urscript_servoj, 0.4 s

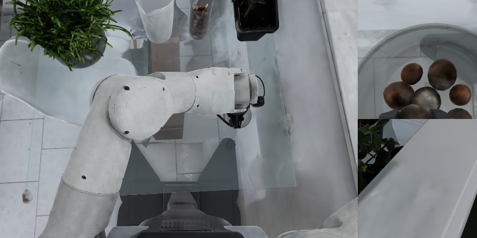R joints -13 -28 61 -45 10 37 80, 563 -500 409, 72 41 -56, 50 -87 1, 79. L joints 169 108 -135 -69 -100 35 -16, 369 -188 52, 2 -24 -97, -100 0 -2, 19. Camera 157 12 855, 22 0 -97, 0 -100 0
servoj([-0.2265, -0.4931, 1.0588, -0.7915, 0.1727, 0.6455, 1.3879]) # right
rq_move(0) # right
servoj([2.9485, 1.8931, -2.3480, -1.2012, -1.7446, 0.6075, -0.2854]) # left
rq_move(194) # left

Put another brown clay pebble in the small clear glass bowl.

servoj([2.8662, 1.8405, -2.3786, -1.2943, -1.7621, 0.6198, -0.2828]) # left
rq_move(154) # left
